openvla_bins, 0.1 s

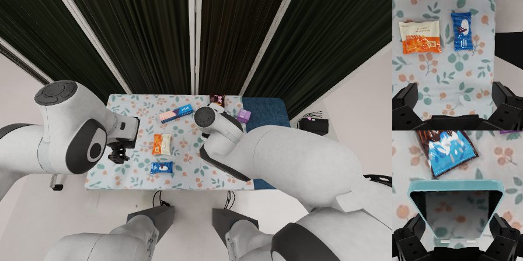R 79 -14 804, 16 9 98, 86 47 -19, 75. L -252 61 576, 0 40 92, -4 92 -40, 85. Camera 855, 1 -40 -92

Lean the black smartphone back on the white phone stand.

128 129 129 128 128 128 104 128 128 128 128 128 128 255
